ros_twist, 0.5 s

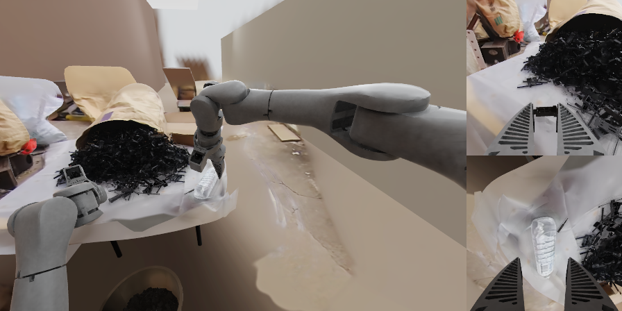R 651 125 105, 48 12 -87, 26 93 27, 88. L 570 556 57, 67 58 -47, 65 -76 0, 44. Base. Camera 32 21 490, 89 1 -46, 1 -100 -1

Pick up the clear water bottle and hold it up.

right_twist: {linear: {x: 0.001, y: 0.014, z: 0.002}, angular: {x: -0.06, y: 0.00, z: 0.05}}
right_gripper: {position: 0.087}
left_twist: {linear: {x: 0.000, y: 0.000, z: 0.002}, angular: {x: 0.00, y: 0.00, z: 0.00}}
left_gripper: {position: 0.039}
cmd_vel: {linear: {x: 0.000, y: 0.000}, angular: {z: 0.000}}
